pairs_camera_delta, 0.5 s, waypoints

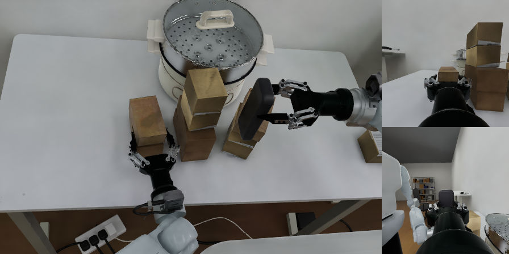R 135 -47 729, -98 0 -19, -10 -84 52, 62. L -111 12 970, -26 -83 49, 95 -14 27, 83. Camera 915, 16 -53 -83

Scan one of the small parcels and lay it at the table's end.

R: position x=+0 y=+1 z=+0 rotation rx=+0.1 ry=-0.1 rz=-0.1 grip=-40 | L: position x=-4 y=-10 z=+6 rotation rx=+0.1 ry=-0.1 rz=+0.0 grip=+1
